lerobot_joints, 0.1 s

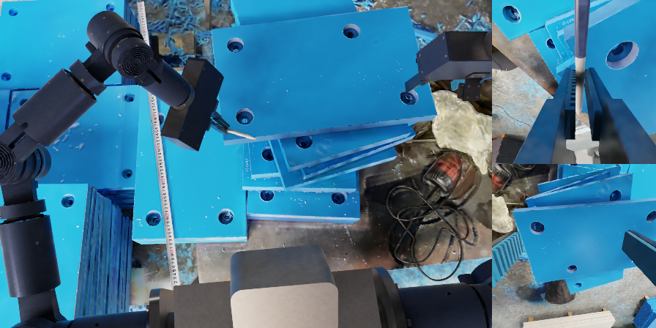R joints 55 71 145 64 142 -91 35, 377 -309 585, 16 15 -97, 0 99 15, 79. L joints -19 86 2 -55 58 -83 61, 413 64 387, -4 -40 -92, 91 -39 13, 8. Camera 45 33 1269, 30 -1 -95, -8 -100 -1
{"right_j1.pos": 55.0, "right_j2.pos": 70.6, "right_j3.pos": 144.8, "right_j4.pos": 63.5, "right_j5.pos": 141.8, "right_j6.pos": -91.5, "right_j7.pos": 34.6, "right_grip.pos": 86, "left_j1.pos": -19.3, "left_j2.pos": 86.2, "left_j3.pos": 1.5, "left_j4.pos": -55.5, "left_j5.pos": 58.0, "left_j6.pos": -83.0, "left_j7.pos": 61.0, "left_grip.pos": 8}

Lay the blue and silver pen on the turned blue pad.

{"right_j1.pos": 55.0, "right_j2.pos": 70.6, "right_j3.pos": 144.8, "right_j4.pos": 63.5, "right_j5.pos": 141.8, "right_j6.pos": -91.5, "right_j7.pos": 34.6, "right_grip.pos": 87, "left_j1.pos": -18.9, "left_j2.pos": 91.9, "left_j3.pos": 3.2, "left_j4.pos": -48.3, "left_j5.pos": 62.3, "left_j6.pos": -79.2, "left_j7.pos": 53.5, "left_grip.pos": 3}
